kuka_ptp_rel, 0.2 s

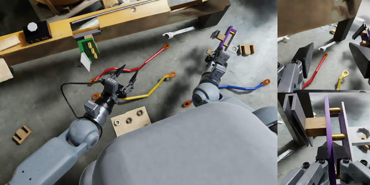R joints -87 59 9 94 46 21 57, 338 -456 148, 62 -64 -45, -73 -68 -5, 8. L joints 54 -37 38 -112 -43 -11 -9, 344 -35 297, 59 -76 -27, -74 -64 22, 55. Camera 101 23 1206, 16 -6 -98, -35 -94 0

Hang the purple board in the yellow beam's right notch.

R: PTP_REL {A1 -2.32, A2 -2.96, A3 -1.99, A4 1.09, A5 -4.70, A6 -0.39, A7 -0.75}
R: GRIP(0.0)
L: PTP_REL {A1 0.35, A2 -2.52, A3 -0.86, A4 -1.16, A5 -7.41, A6 3.28, A7 -0.54}
L: GRIP(55.4)
